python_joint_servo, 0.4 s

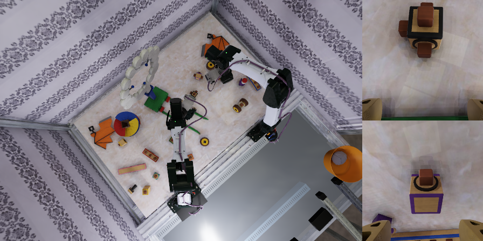R joints 4 119 98 -73 13 -68, 380 -311 76, -7 -25 -97, 96 -27 0, 54. L joints -33 123 81 -13 22 30, 387 -46 30, 22 -61 -76, -95 -31 -2, 69. Camera 259 98 950, 9 -6 -99, -65 -76 -1
right.servo_j([0.075, 2.076, 1.706, -1.281, 0.235, -1.195])
right.gripper.move(0.054)
left.servo_j([-0.583, 2.148, 1.421, -0.222, 0.391, 0.526])
left.gripper.move(0.069)

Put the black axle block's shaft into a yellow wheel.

right.servo_j([0.086, 2.044, 1.713, -1.291, 0.232, -1.184])
right.gripper.move(0.055)
left.servo_j([-0.574, 2.141, 1.440, -0.187, 0.451, 0.531])
left.gripper.move(0.070)
